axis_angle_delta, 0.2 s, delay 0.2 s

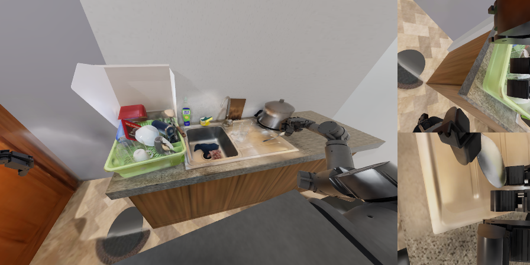R 481 -824 121, 4 15 -99, -68 73 8, 29, tips -59 -71 133, -70 -118 137, -37 -113 120, -6 -90 64. L 437 532 253, 3 -27 -96, 83 -53 18, 68, tips -58 74 135, -70 147 128, -49 175 130, -11 105 32. Base. Head -18 36. Camera 51 -15 600, 77 -25 -58, -31 -95 0

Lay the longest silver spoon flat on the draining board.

right position: -4.7 -5.2 -3.8; rotation: 0.49 -0.16 -0.86 13.9; gripper: 2.7; thumb: 0.0 0.0 0.0; index: 0.0 0.1 0.0; middle: 0.0 0.1 -0.1; ring: 0.0 0.0 0.0
left position: 0.0 0.0 0.0; gripper: 6.8; thumb: 0.0 0.1 0.0; index: 0.0 -0.1 0.0; middle: 0.0 -0.1 0.0; ring: 0.0 0.0 0.0
base: 0.0 0.0 -0.4
head: 0.1 0.0
